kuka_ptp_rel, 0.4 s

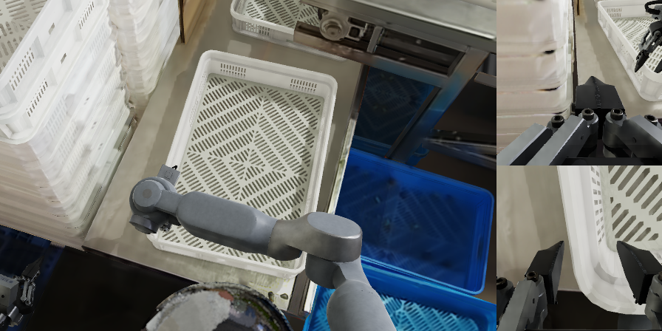R joints -11 90 -53 66 132 2 68, 463 147 73, 20 12 -97, -38 -91 -18, 48. L joints 116 -55 -53 -108 -34 -13 28, 334 359 216, 88 -36 -31, -38 -93 0, 0. Camera 1 4 1324, 44 -7 -89, -4 -100 6

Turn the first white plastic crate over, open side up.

R: PTP_REL {A1 0.43, A2 -13.92, A3 2.89, A4 22.76, A5 1.98, A6 4.75, A7 1.16}
R: GRIP(55.1)
